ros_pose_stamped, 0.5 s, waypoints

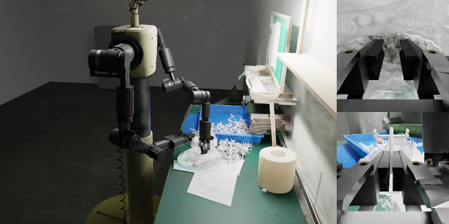R 352 86 118, 58 81 -9, 82 -58 0, 3. L 430 18 28, 0 -22 -97, 41 -89 20, 21. Base. Camera 471 -1573 869, -14 93 -34, 99 15 0
right_pose: {position: {x: 0.3524, y: 0.0861, z: 0.1183}, orientation: {x: -0.658, y: -0.338, z: -0.597, w: 0.311}}
right_gripper: {position: 0.0029}
left_pose: {position: {x: 0.4301, y: 0.0182, z: 0.0279}, orientation: {x: 0.972, y: 0.208, z: -0.022, w: 0.110}}
left_gripper: {position: 0.0205}
base: {forward: 0.0000, left: 0.0000, turn_left: 0.000}

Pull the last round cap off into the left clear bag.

right_pose: {position: {x: 0.3510, y: 0.0855, z: 0.1153}, orientation: {x: -0.661, y: -0.340, z: -0.593, w: 0.310}}
right_gripper: {position: 0.0000}
left_pose: {position: {x: 0.4265, y: 0.0225, z: 0.0792}, orientation: {x: 0.972, y: 0.208, z: -0.022, w: 0.110}}
left_gripper: {position: 0.0218}
base: {forward: -0.0005, left: 0.0007, turn_left: 0.000}
